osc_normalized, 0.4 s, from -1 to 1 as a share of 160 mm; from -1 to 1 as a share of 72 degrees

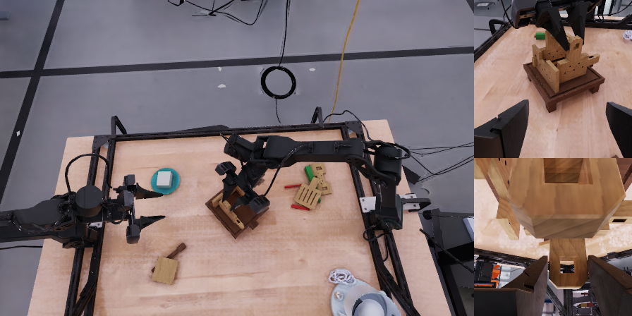R 48 13 136, -45 55 -70, -78 -62 1, 28. L 41 206 174, 15 -91 -38, -99 -16 0, 59. Camera -231 -5 996, 44 -1 -90, -6 -100 -1

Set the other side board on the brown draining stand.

[0.014, 0.011, -0.003, 0.000, 0.000, 0.000, 0.62, 0.000, 0.000, 0.000, 0.000, 0.000, 0.000, -0.38]
